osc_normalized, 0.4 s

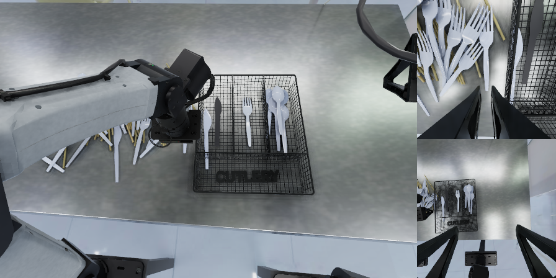R 271 -274 319, 49 1 -87, 1 -100 -1, 98. L 311 82 47, 17 2 -98, 5 -100 -1, 20. Camera 62 -25 560, 43 8 -90, 8 -100 -5

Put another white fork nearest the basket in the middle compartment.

[0.000, 0.000, 0.000, 0.000, 0.000, 0.000, -1.00, -0.001, 0.004, -0.007, 0.000, 0.000, 0.000, 0.61]
